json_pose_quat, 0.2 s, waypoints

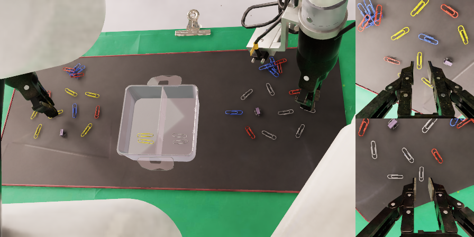R 424 -286 40, 0 0 -100, 90 -43 0, 20. L 428 222 34, 0 -1 -100, -87 -50 1, 21. Camera 4 -205 865, 42 18 -89, 5 -98 -17
{"right": {"position": [0.424, -0.286, 0.040], "rotation": [0.001, 0.845, 0.535, 0.001], "gripper": 0.020}, "left": {"position": [0.428, 0.222, 0.034], "rotation": [0.004, 0.865, -0.501, 0.000], "gripper": 0.021}}

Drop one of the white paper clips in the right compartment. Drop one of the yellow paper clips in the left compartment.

{"right": {"position": [0.425, -0.283, 0.035], "rotation": [0.001, 0.845, 0.535, 0.002]}, "left": {"position": [0.429, 0.223, 0.030], "rotation": [0.004, 0.865, -0.502, -0.001], "gripper": 0.020}}
